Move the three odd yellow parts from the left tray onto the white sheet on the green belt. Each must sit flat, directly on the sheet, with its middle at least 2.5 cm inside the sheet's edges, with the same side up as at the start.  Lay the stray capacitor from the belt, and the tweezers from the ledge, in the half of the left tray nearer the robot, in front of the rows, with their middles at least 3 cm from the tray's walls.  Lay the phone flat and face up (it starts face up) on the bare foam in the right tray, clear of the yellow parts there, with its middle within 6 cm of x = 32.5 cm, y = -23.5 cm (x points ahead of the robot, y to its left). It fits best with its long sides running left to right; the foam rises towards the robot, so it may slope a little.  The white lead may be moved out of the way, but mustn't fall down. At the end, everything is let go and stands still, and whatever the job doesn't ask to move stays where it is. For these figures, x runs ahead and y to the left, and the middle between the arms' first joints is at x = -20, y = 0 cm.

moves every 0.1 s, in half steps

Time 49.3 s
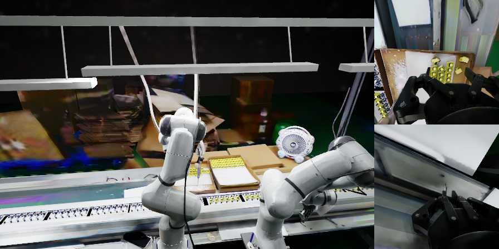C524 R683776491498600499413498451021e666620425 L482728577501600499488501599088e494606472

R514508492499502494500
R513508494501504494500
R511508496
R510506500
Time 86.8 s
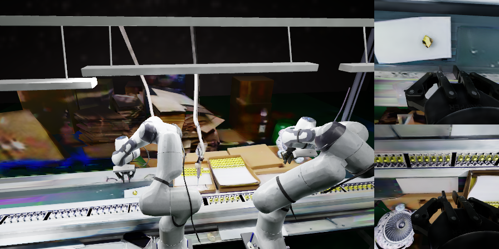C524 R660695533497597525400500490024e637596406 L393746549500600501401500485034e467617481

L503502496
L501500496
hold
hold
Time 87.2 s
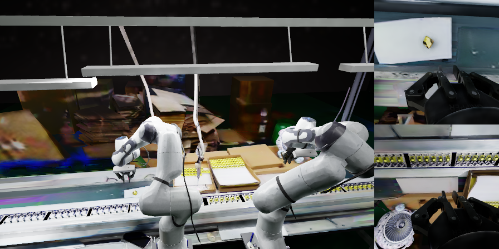C524 R660695533497597525400500490024e637596406 L394746549501600501401501485034e467617481

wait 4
L498516498
L499532496
L496544497
L492552500
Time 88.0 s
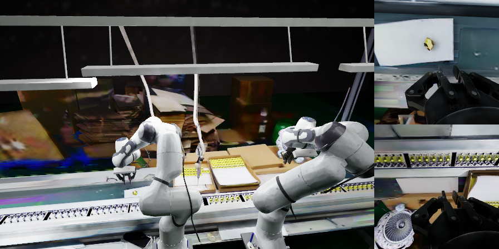C524 R660695533497597525400500490024e637596406 L395749548502600501401502485034e466617481

L489556506
L486558512
L485556515
L484552519
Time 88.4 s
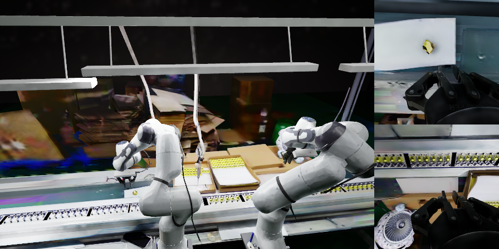C524 R660695533497597525400500490024e637596406 L395755546501600500401501486034e465619482

L483540523
L483536525
L483534525
L483534523
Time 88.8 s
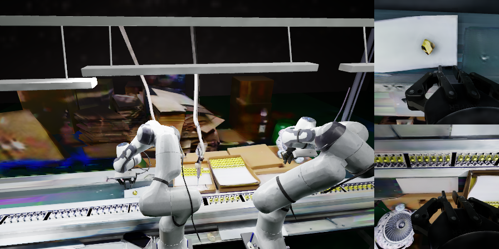C524 R660695533497597525400500490024e637596406 L395758547501600500401501486034e464621484

L483532523
L484530521
L484528521
L484528521
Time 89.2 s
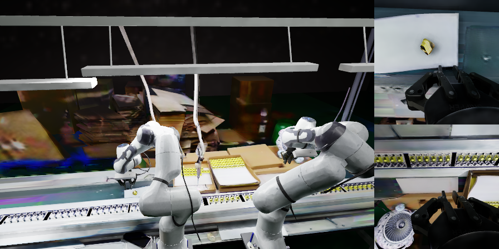C524 R660695533497597525400500490024e637596406 L395759547501600499401501486034e464623484

L484526521
L484526521
L484528519
L484528519
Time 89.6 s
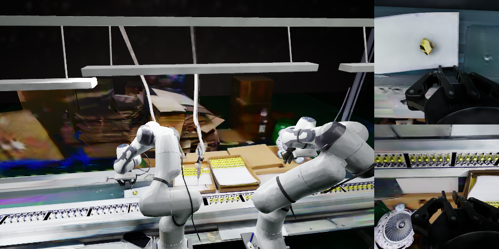C524 R660695533497597525400500490024e637596406 L395760547501600500401501486034e464623484

L484526519
L484524519
L484522519
L484522519
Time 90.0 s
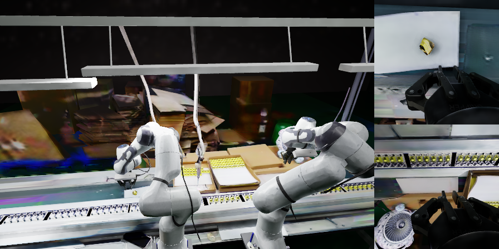C524 R660695533497597525400500490024e637596406 L395761547501600500401501485034e463624485

L487520516
L490520510
L493520505
L496516499
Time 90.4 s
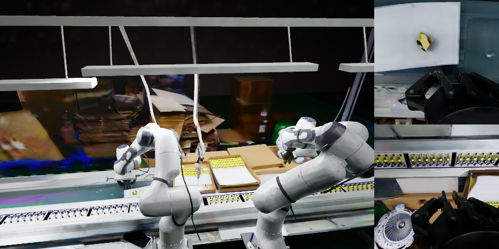C524 R660695533497597525400500490024e637596406 L393762550501600501401501485034e463626486

L498508500
L498508498
L499508496
L499508496
L499508496
L499508496
L499508496
L499508496
L499508496
L499508496
L499504496
L499500494
L499500494
L499500494
L499500494498498500466
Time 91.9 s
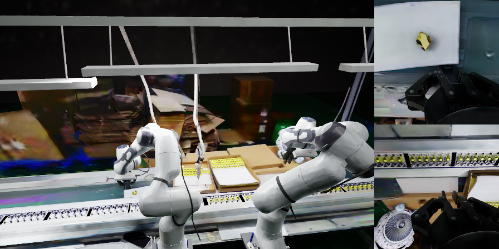C524 R660695533497597525400500490024e637596406 L393762550500600501401501485033e463626486

L499500494498498500466
L501500494498498500468
L507502493498500500483
L507500493498500500482
L507500493498500500482
L507500493
L507500493
L507500493
L507500493
L507500493
L507500493
L507500493
L507500493
L507500493
L507500493
L507500493
L507500493
L507500493
L507500493
L507500493
L507500493
L507500493
L505494495
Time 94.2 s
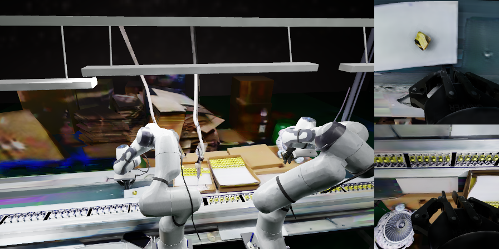C524 R660695533497597525400500490024e637596406 L392762550500600501401500485018e463626486

L503488496
L503478496
L499466496
L497458495
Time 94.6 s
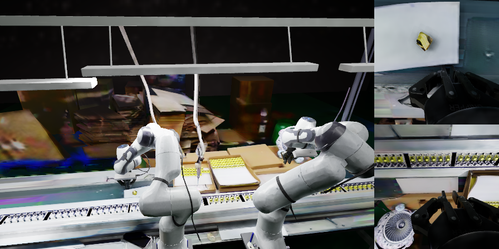C524 R660695533497597525400500490024e637596406 L393762550500600501401500486018e464626486

L494450497
L496452497
L498456498
L498460498
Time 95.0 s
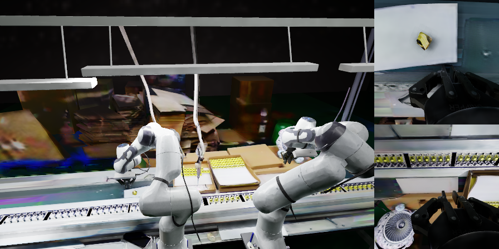C524 R660695533497597525400500490024e637596406 L393760550500600500401500486018e464626486

L499464496
L499464496
L499468494
L500476492
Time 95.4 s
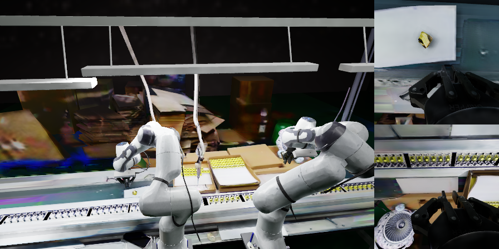C524 R660695533497597525400500490024e637596406 L393757550500600501401500485018e464624485

L500488492
L499498494
L498504498
L498506502
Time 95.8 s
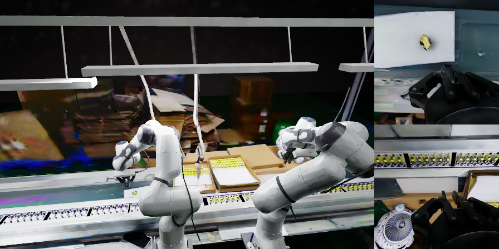C524 R660695533497597525400500490024e637596406 L393755549500600500401500485018e464622484

L497506504
L497504506
L497504506
L497504506
L497504506
L497504506
L495504505
L495504505
L495504505
L495504505
L495502505
L495502505
L495502505
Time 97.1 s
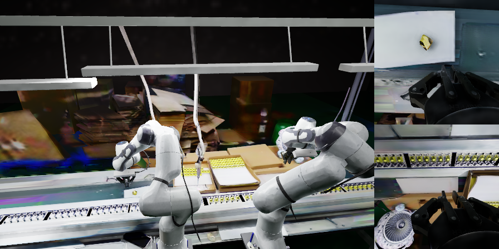C524 R660695533497597525400500490024e637596406 L393756549500600500401501485018e464622484

L497502504
hold
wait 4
L501480496
L501464494
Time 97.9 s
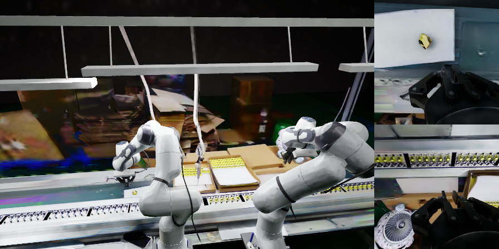C524 R660695533497597525400500490024e637596406 L392756550500600500401500485018e464622484

L518426491
L537390485501500496490
L593386481499504494490
L646398472498506489490
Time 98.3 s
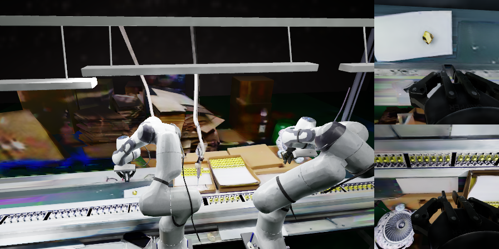C524 R660695533497597525400500490024e637596406 L393746552498600502401498486018e466617481

L684422465498508487490
L699438460498508487490
L698446456498508487490
L687448458498508489490
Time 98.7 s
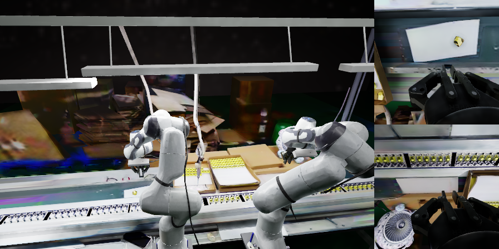C524 R660695533497597525400500490024e637596406 L419737553503600501401503490018e476605473

L680448461500508490490
L678448462502508490490
L679456467502508490490
L681462469502510488490
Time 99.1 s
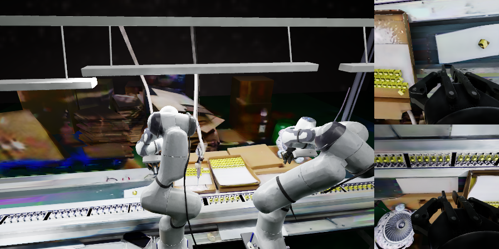C524 R660695533497597525400500490024e637596406 L449730552507600500400507495018e483597464

L681476471502510488490
L678486474502510490490
L673498478501508492490
L669504479501508492490
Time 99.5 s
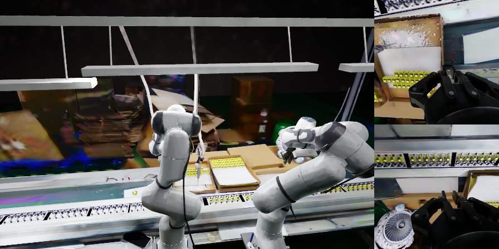C524 R660695533497597525400500490024e637596406 L476729552511599500401511500018e488594459

L632532480501506492490
L594558479501504494490
L550566481
L523570484
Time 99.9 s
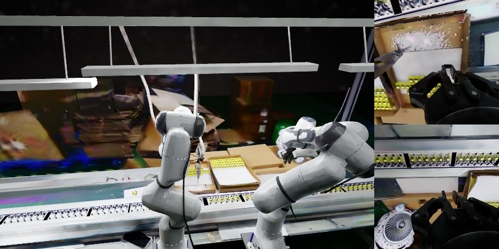C524 R660695533497597525400500490024e637596406 L490736551512599500401512503018e492596461

L512560488
L508548489499498494490
L508534491501500492490
L507522495501500492490
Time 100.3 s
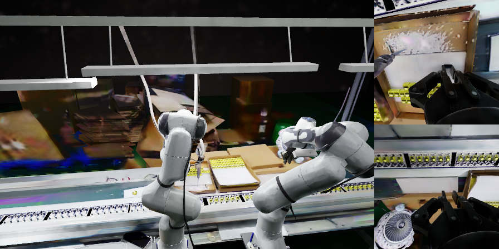C524 R660695533497597525400500490024e637596406 L490743550511599500401511502018e494599465

L509516498501500492490
L509514498501500492490
L510510500501500492490
L510508500501500494490
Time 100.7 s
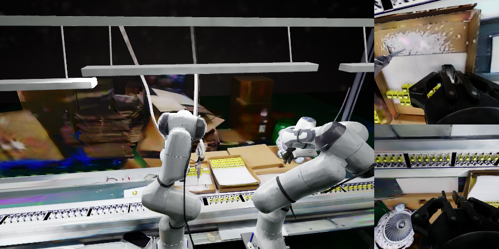C524 R660695533497597525400500490024e637596406 L490745550511599499401511502018e494600466

L510506500501500494490
L510504500501500494490
L510504500501500494490
L510504500501500494490
L508504500501500494490
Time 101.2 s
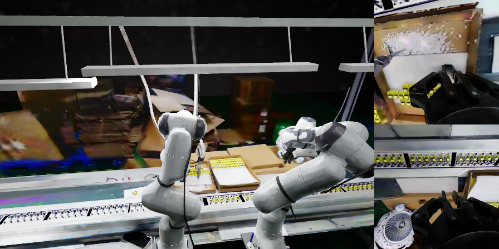C524 R660695533497597525400500490024e637596406 L491745550513599500401513502018e494600466

L506504499
L504502499
hold
hold
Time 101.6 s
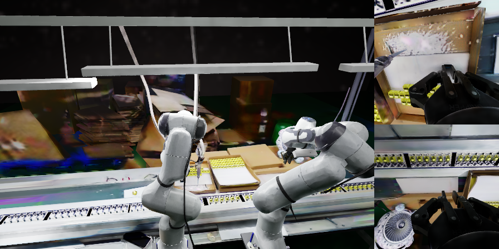C524 R660695533497597525400500490024e637596406 L491745550514599500401514502018e494600466

hold
L500500500500500500523
L500500500500500500523
L500500500500500500523
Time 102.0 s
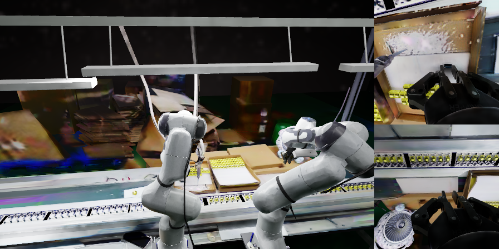C524 R660695533497597525400500490024e637596406 L492745550514599500401514502027e494600466

L498500498500500500513
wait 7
L496480497
L494462499
L486432510502508502500
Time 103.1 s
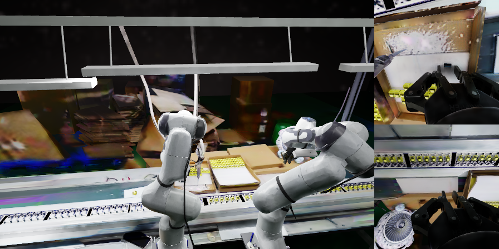C524 R660695533497597525400500490024e637596406 L491745550514599500401514502040e494600466

L480402521502516502500
L477408534503540507500
L478426543504558511500
L475456554507572516500
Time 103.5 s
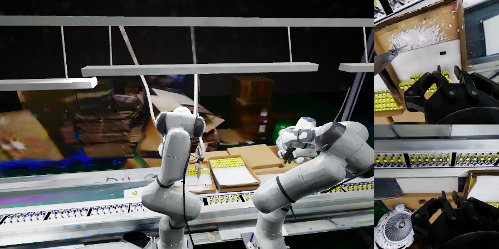C524 R660695533497597525400500490024e637596406 L489733557513599503403512522040e492597463

L474482562507576518500
L473496570505578517500
L471504580505580519500
L468508585505580519500
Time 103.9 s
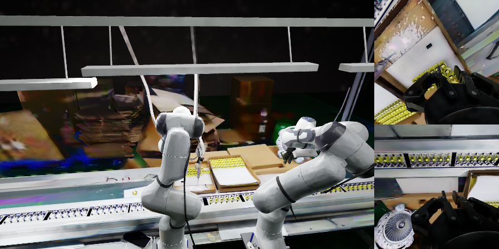C524 R660695533497597525400500490024e637596406 L487731566508599506416504554040e491599465

L469508588506580520500
L469506588506578520500
L469504588506578520500
L471502588508578520500
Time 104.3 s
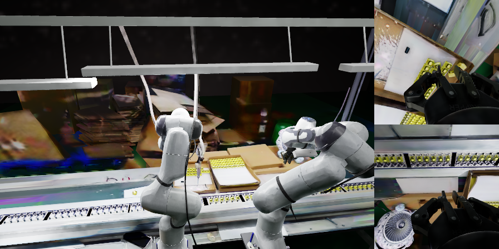C524 R660695533497597525400500490024e637596406 L483732579504599510450494586040e489605473

L471502590508576520500
L473502580509568518500
L474502574507558516500
L479502557506544513500
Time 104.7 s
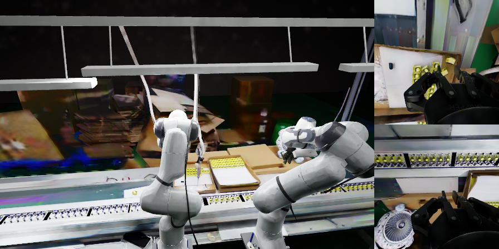C524 R660695533497597525400500490024e637596406 L481733589502599513482487598040e487610477

L481500545504532511500
L486498530502520509500
L488498520502510509500
L489496514500506508500
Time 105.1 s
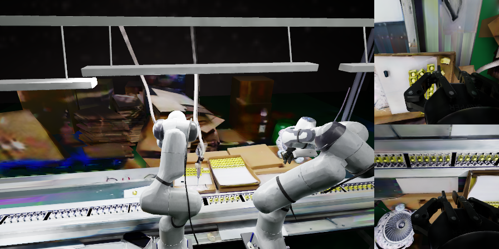C524 R660695533497597525400500490024e637596406 L480733593502599515491485599040e486612479

L490496512501504506500
L490496510501504506500
L488496510501502506500
L490498508
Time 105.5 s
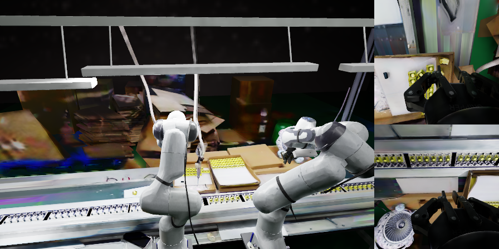C524 R660695533497597525400500490024e637596406 L479733594500599515494485599040e485612479

L493500507
L497500504
hold
hold
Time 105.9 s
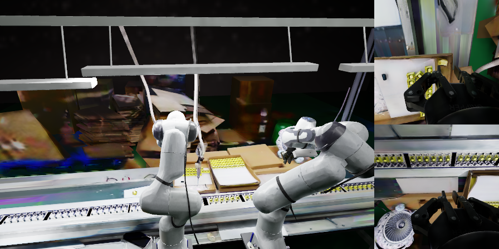C524 R660695533497597525400500490024e637596406 L479733594499599516494484599040e485613480

hold
hold
hold
L500510498
L501520496
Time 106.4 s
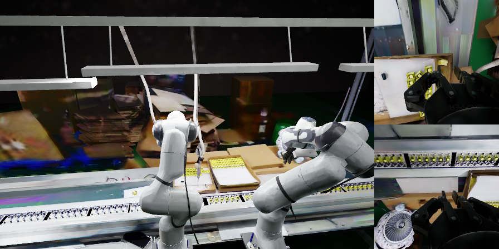C524 R660695533497597525400500490024e637596406 L479733594499599515493485599040e485613480

L500528498
L500530498
L500526502
L499522504
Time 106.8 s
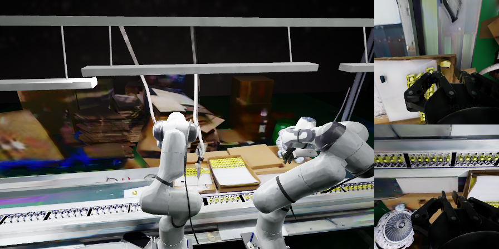C524 R660695533497597525400500490024e637596406 L479737593499599514493486599040e485615481

L499514504
L499514504
L499514504
L499514504
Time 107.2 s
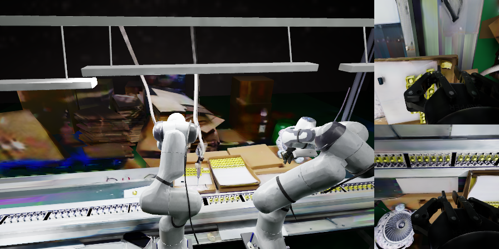C524 R660695533497597525400500490024e637596406 L479739593499599514493486599040e485616482

L499510504
L499506506
L499502506
L499500506
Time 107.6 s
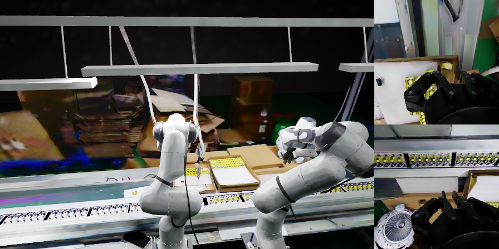C524 R660695533497597525400500490024e637596406 L479740594499599514493486599040e485616482

L499500504
hold
hold
hold
hold
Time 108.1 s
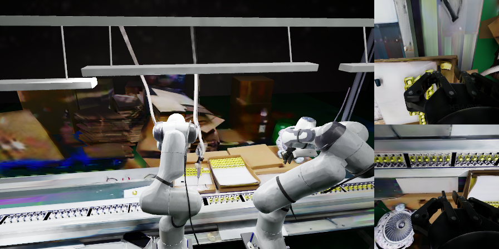C524 R660695533497597525400500490024e637596406 L479740594499599515493485599040e485616482

hold
L502504500
L502508502
L500514502
L500516502
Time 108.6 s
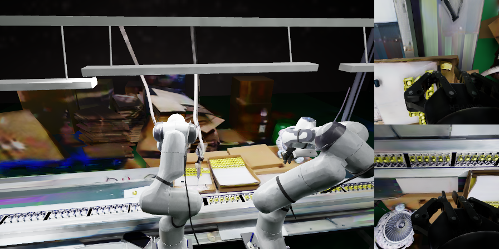C524 R660695533497597525400500490024e637596406 L479742594499599515493485599040e485617483

L500518502
L500518502
L500514502
L499516504
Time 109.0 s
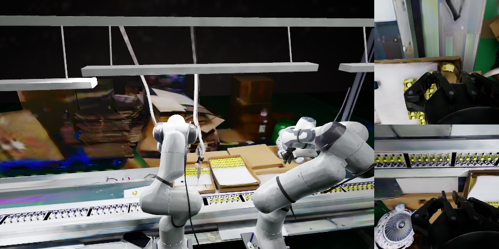C524 R660695533497597525400500490024e637596406 L479744594499599515493485599040e485618484

L499518504
L499516504
L499510504
L499508504
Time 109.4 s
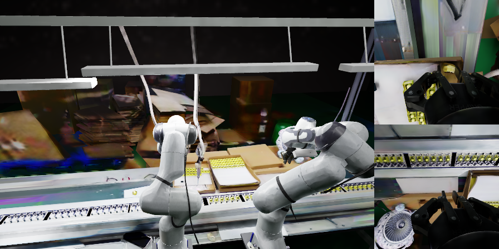C524 R660695533497597525400500490024e637596406 L479745594499599515493485599040e485619484

L499508504
L499508504
L499508504
L499508504
L499506504
L499506504
L500506502
L500506502
L500506502
L500506502
L500506502
L500506502
L500506502
L500506502
L500506502500502500460
L500506502500502500460
L500506502500502500461
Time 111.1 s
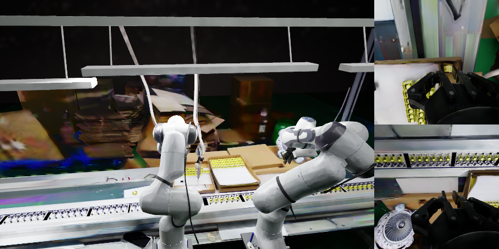C524 R660695533497597525400500490024e637596406 L479746594499599516493484599025e485619484

L500506498500502500475
L501506494498502500475
L501506494498502500475
L501506492
L501506492
L501506492
L501506492
L501506492
L501506492
L501504492
L501504492
L501506492
L501506492
L501506492
L501504492
L501504492
L501504492
L501506492
L501506492
L501506492
L502492490
L502478490
L502460488
L503442486
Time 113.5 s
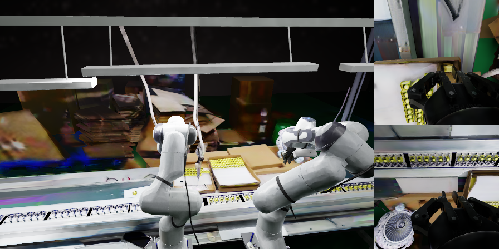C524 R660695533497597525400500490024e637596406 L479745595499599517493483598025e484619484

L490412468
L477382449
L443392402
L413416355494502501490
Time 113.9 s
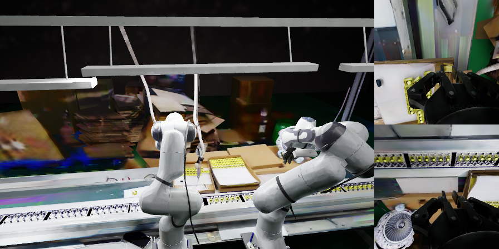C524 R660695533497597525400500490024e637596406 L474736594499598518493482598025e482614480

L393448321492502500490
L385468309
L387482314
L391490321
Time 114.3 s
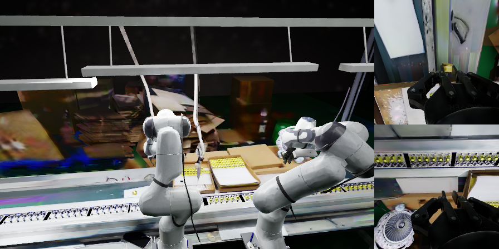C524 R660695533497597525400500490024e637596406 L456735576498599515493485599025e476604472

L395498332
L397504342
L400508351
L399510355
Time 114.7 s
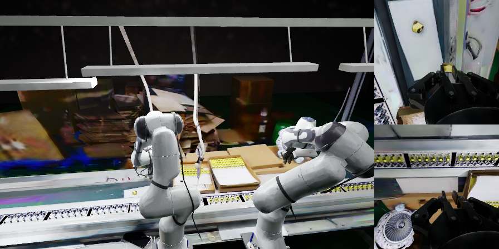C524 R660695533497597525400500490024e637596406 L433741553497599514495486599025e467600465

L423526378
L446540400
L484544436
L507548463
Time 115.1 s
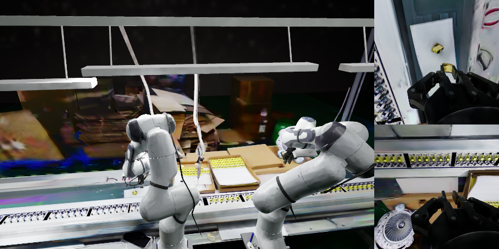C524 R660695533497597525400500490024e637596406 L421749540498599514494485599024e459601463

L520542481
L521532488
L514518488
L508506491
